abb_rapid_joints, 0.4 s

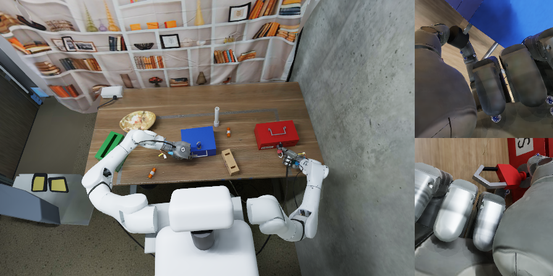R joints -74 -36 36 -96 48 -68 7, 434 -495 38, 60 74 -31, 5 35 94, 33, tips -56 -138 236, -55 -180 235, -27 -142 136, -6 -143 132, 16 -145 129. L joints 8 58 60 -102 77 -60 12, 417 93 79, 26 1 -97, 6 -100 1, 13, tips -45 158 223, -45 180 225, -21 153 127, 0 156 123, 20 157 118. Camera -143 -14 1345, 47 -3 -88, -8 -100 -1
T_ROB_R: MoveAbsJ [-74.0,-35.6,36.2,-96.1,47.7,-68.0,6.8], vmax, fine, tool0;
T_ROB_R: g_MoveTo 33.4;
T_ROB_R: Set_thumb [-56.2,-138.5,236.1];
T_ROB_R: Set_index [-54.5,-179.6,234.8];
T_ROB_R: Set_middle [-26.7,-141.9,136.5];
T_ROB_R: Set_ring [-5.7,-143.5,132.1];
T_ROB_R: Set_little [15.8,-145.2,128.5];
T_ROB_L: MoveAbsJ [8.1,57.9,60.1,-101.9,76.8,-60.4,12.0], vmax, fine, tool0;
T_ROB_L: g_MoveTo 13.0;
T_ROB_L: Set_thumb [-44.7,157.7,223.3];
T_ROB_L: Set_index [-44.6,180.3,224.9];
T_ROB_L: Set_middle [-21.4,153.1,127.5];
T_ROB_L: Set_ring [-0.4,155.8,123.1];
T_ROB_L: Set_little [20.2,157.3,118.2];

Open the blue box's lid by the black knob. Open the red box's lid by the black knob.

T_ROB_R: MoveAbsJ [-84.2,-37.9,42.4,-98.3,50.6,-65.4,10.5], vmax, fine, tool0;
T_ROB_R: g_MoveTo 36.1;
T_ROB_R: Set_thumb [-56.1,-138.6,236.1];
T_ROB_R: Set_index [-54.4,-179.3,234.7];
T_ROB_R: Set_middle [-26.6,-141.9,136.5];
T_ROB_L: MoveAbsJ [8.1,57.9,60.1,-101.8,76.8,-60.4,12.1], vmax, fine, tool0;
T_ROB_L: g_MoveTo 0.0;
T_ROB_L: Set_thumb [-44.6,157.7,223.2];
T_ROB_L: Set_index [-44.5,179.9,224.8];
